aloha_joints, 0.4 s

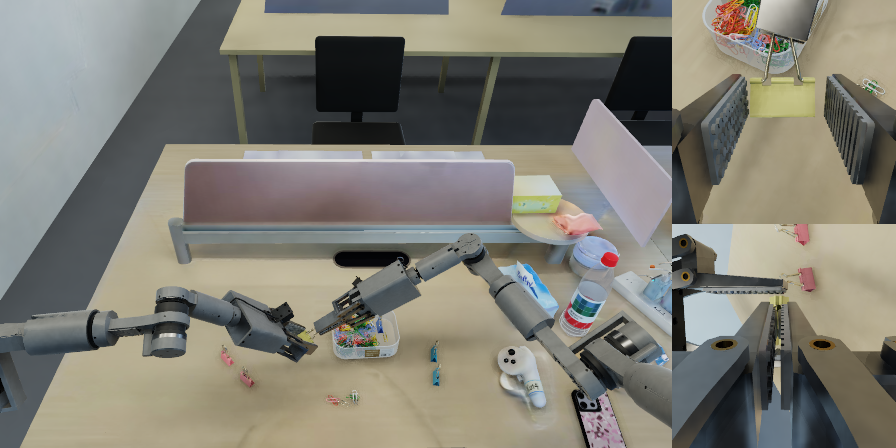R joints -43 85 77 -52 90 82 -4, 507 18 145, -19 85 -49, 26 -44 -86, 3. L joints 26 69 -28 -103 -50 57 -31, 486 57 129, 33 -56 -76, -87 -50 -1, 40. Camera -91 15 918, 76 -2 -65, -2 -100 1
[0.459, 1.205, -0.495, -1.802, -0.879, 1.003, -0.541, 0.50, -0.749, 1.482, 1.350, -0.916, 1.578, 1.440, -0.062, 0.04]

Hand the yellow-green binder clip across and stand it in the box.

[0.456, 1.200, -0.499, -1.810, -0.877, 1.012, -0.551, 0.53, -0.748, 1.477, 1.351, -0.918, 1.581, 1.444, -0.061, 0.00]
